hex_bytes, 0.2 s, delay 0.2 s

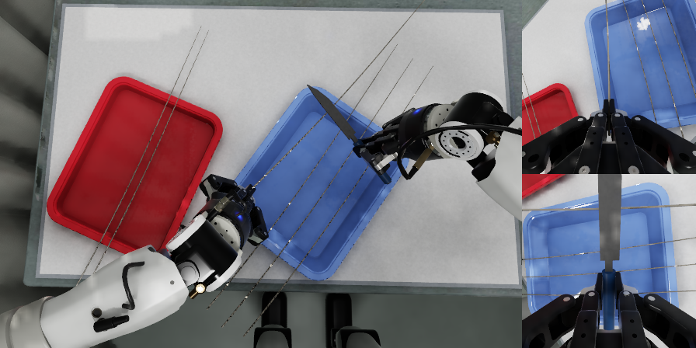R 169 695 150, -45 89 5, 63 28 73, 16. L -28 683 73, 23 86 46, 66 21 -72, 4. Camera 837, -1 99 15, 100 1 0

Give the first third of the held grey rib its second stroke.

7F86CA738762782807FFF6A286A7BC7CE89D780FB6
